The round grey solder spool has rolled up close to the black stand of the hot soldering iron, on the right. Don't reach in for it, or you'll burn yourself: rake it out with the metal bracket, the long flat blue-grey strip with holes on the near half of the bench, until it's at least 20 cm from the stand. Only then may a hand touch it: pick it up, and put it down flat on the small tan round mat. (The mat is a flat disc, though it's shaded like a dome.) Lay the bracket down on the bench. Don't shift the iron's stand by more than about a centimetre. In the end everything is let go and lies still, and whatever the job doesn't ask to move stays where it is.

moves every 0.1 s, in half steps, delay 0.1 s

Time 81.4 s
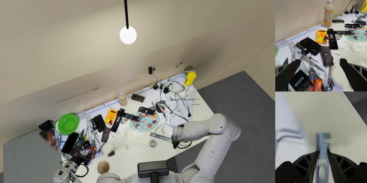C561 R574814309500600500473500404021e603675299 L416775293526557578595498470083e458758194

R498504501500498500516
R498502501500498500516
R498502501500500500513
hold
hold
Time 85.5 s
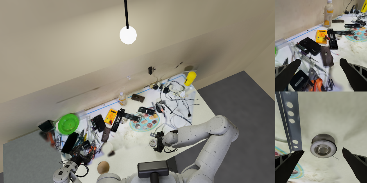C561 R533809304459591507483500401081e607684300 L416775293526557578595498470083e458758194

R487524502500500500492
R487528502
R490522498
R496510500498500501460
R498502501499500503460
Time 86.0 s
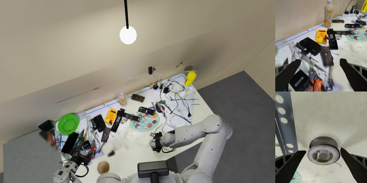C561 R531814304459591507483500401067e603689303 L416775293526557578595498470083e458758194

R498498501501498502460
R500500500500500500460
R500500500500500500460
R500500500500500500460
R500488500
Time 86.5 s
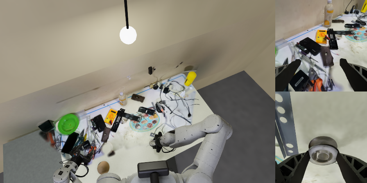C561 R530814304458591507483500401047e603688303 L416775293526557578595498470083e458758194

R500476500
R498468501
R500472500
R500472500
R500470500
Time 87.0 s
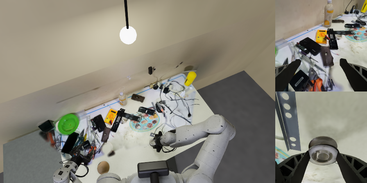C561 R530809304458591507484500401047e605685301 L416775293526557578595498470083e458758194

R501468502
R501468502
R501468502
R498468501
R498470501
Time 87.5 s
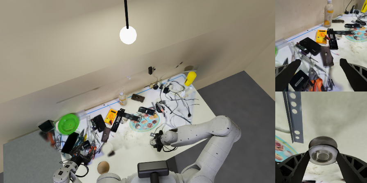C561 R530801304458591507483500401047e607679298 L416775293526557578595498470083e458758194

R498480501
R500492500
hold
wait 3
R486500503502498499490e485500510
R444504499505492496490e447510537
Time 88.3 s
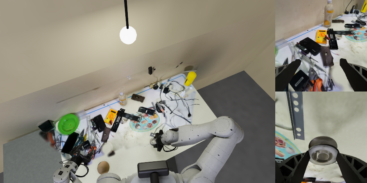C561 R530798304458591507483500401047e606678298 L416775293526557578595498470083e458758194

R387510480506486495490e401528562
R338506444502480499490e371548568
R320498401495478504490e361562557
R334486385493482508490e376562539
R391486409493488508490e419546517
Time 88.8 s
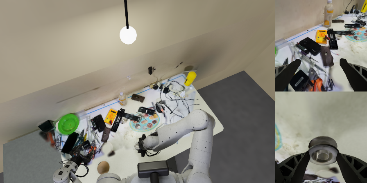C561 R497799292459591504496502400047e583685310 L416775293526557578595498470083e458758194

R451492459497494504490e467522505
R489500492
hold
hold
hold
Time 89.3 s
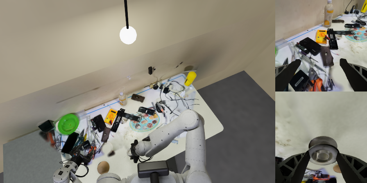C561 R488797284457590500500500400047e572692312 L416775293526557578595498470083e458758194

R487506497500496500490e492510502
R461520493502490499490e466534503
R420534482504484498490e432562502
R381540463504480500490e403590494
R354536443503480501490e388606477
R341524422499484503490e383610457
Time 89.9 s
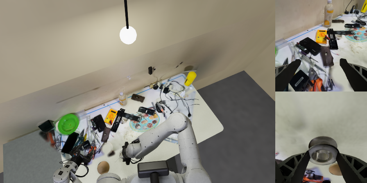C561 R469804279459591498513504401047e558704311 L416775293526557578595498470083e458758194

R343504412495490504490e391600442
R365492412491496504490e406584435
R397486426490500503490e429560441
R439490454494500501490e456534459
R475494481e483514484
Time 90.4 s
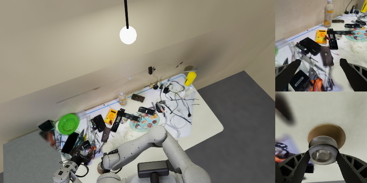C561 R437805259458590492520501402047e535725298 L416775293526557578595498470083e458758194

R495500498
hold
hold
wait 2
R500510500
R503522501
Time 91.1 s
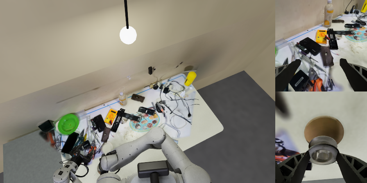C561 R435805258458590491520500402047e533726296 L416775293526557578595498470083e458758194

R505530502
R505532502e493494499
R503524501e491490500
R503516505
R502514504
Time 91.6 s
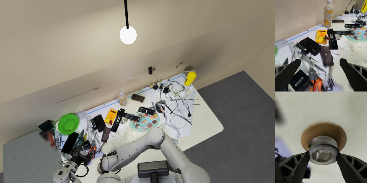C561 R436811258458590491520500402047e532727296 L416775293526557578595498470083e458758194

R501508502500500500519
R500504500500500500520
R502502499500500500516
hold
hold
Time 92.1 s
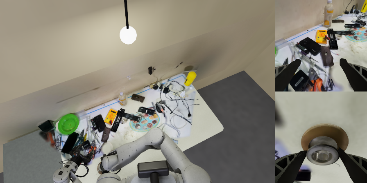C561 R436812258458590491520500402065e532727296 L416775293526557578595498470083e458758194

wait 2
R501490502500500500508
R501478502500500500508
R499468503500500500505
R499468503
R500480504
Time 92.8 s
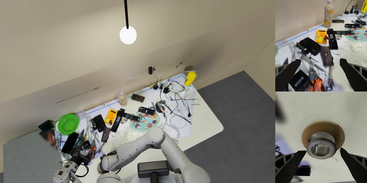C561 R436808258458590491521500402073e532725297 L416775293526557578595498470083e458758194

R500480504502500499509e495476509
R503474505502500499509e496470511
R502468504503500501505
R504468503
R504470503
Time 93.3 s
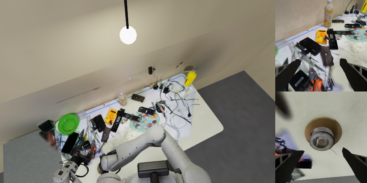C561 R437802258458590491520500402082e532721299 L416775293526557578595498470083e458758194

R502470504e498464510
R502470504e496458511
R501482506
R499494503
hold
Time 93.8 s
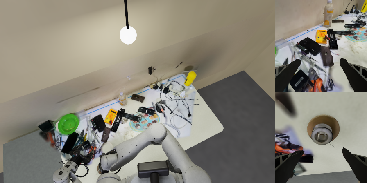C561 R437796259458590492520500402082e532715300 L416775293526557578595498470083e458758194

hold
hold
hold
hold
hold
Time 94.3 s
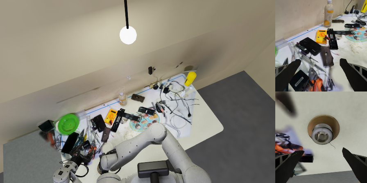C561 R437796259458590492520500402082e532715300 L416775293526557578595498470083e458758194

hold
hold
hold
hold
hold
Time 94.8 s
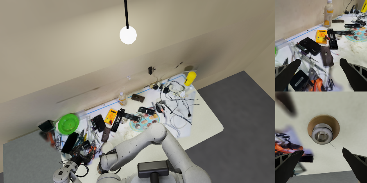C561 R437796259458590492520500402082e532715300 L416775293526557578595498470083e458758194

hold
hold
hold
hold
hold
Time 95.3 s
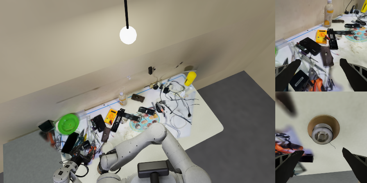C561 R437796259458590492520500402082e532715300 L416775293526557578595498470083e458758194

done
